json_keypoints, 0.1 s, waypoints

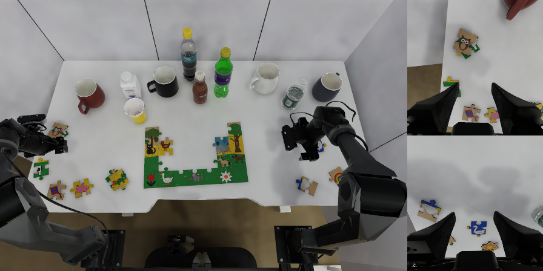R 299 -343 50, 0 -1 -100, 100 9 0, 80. L 291 482 66, 16 3 -99, 13 -99 -1, 67. Camera 0 -8 850, 39 -1 -92, -1 -100 0
{"right": {"points": [298.6, -342.3, 169.7, 248.9, -348.0, 49.7, 348.3, -338.7, 49.6]}, "left": {"points": [271.7, 478.3, 184.6, 296.0, 438.5, 65.8, 285.0, 524.8, 66.5]}}

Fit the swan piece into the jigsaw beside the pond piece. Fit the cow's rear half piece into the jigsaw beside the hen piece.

{"right": {"points": [305.0, -377.4, 163.9, 255.1, -384.4, 44.3, 353.4, -373.8, 43.5]}, "left": {"points": [262.4, 511.0, 169.3, 278.7, 469.9, 49.6, 265.1, 555.4, 49.7]}}
